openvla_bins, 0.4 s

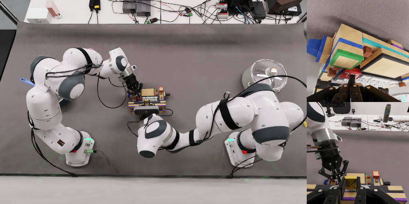R -36 4 1032, -3 -63 77, 100 -4 0, 24. L -99 -37 1234, 39 80 45, 85 -51 16, 1. Camera 1214, -1 -34 -94

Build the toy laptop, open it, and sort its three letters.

128 129 131 128 128 128 0 128 128 128 128 128 128 0
